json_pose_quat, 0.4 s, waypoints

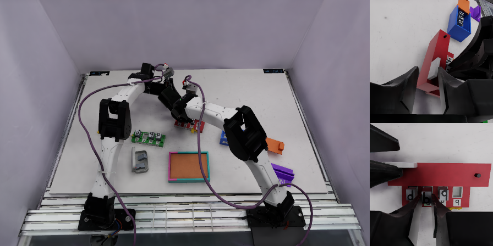R 423 8 64, 65 -19 -74, -28 -96 -1, 15. L 489 31 92, -13 -97 -18, -91 5 41, 35. Camera -172 7 881, 56 1 -83, -2 -100 -2
{"right": {"position": [0.423, 0.008, 0.064], "rotation": [0.049, 0.922, -0.133, 0.361], "gripper": 0.015}, "left": {"position": [0.489, 0.031, 0.092], "rotation": [0.561, 0.618, -0.456, 0.308], "gripper": 0.035}}

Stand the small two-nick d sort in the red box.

{"right": {"position": [0.419, 0.006, 0.051], "rotation": [0.052, 0.923, -0.132, 0.358], "gripper": 0.000}, "left": {"position": [0.489, 0.030, 0.093], "rotation": [0.562, 0.618, -0.455, 0.309]}}
